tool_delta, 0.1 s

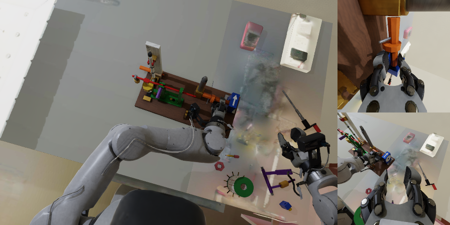R 396 761 94, -27 43 86, 96 0 30, 44. L 225 943 254, 29 48 83, 16 -88 46, 19. Camera 1031, 0 98 21, 100 0 0

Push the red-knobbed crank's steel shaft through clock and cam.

R500500500500500500501 L501498508500500500481
